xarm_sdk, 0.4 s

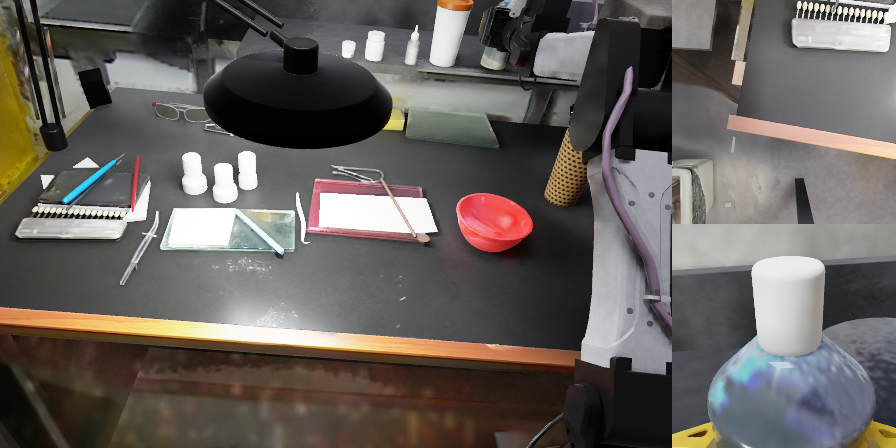R 685 -467 252, 97 -22 -10, -22 -97 -3, 45. L 276 359 303, 45 0 -89, -1 -100 -1, 94. Camera -145 3 484, 75 -17 -63, -16 -98 8
right.set_servo_cartesian([685.3, -467.2, 251.8, -163.1, -84.2, -29.7])
right.set_gripper_position(410)
left.set_servo_cartesian([275.8, 358.5, 303.0, -179.5, -26.9, -0.6])
left.set_gripper_position(850)

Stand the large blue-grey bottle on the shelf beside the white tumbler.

right.set_servo_cartesian([685.4, -467.3, 245.6, -171.0, -83.9, -21.8])
right.set_gripper_position(318)
left.set_servo_cartesian([275.9, 358.4, 303.2, -179.6, -27.0, -0.7])
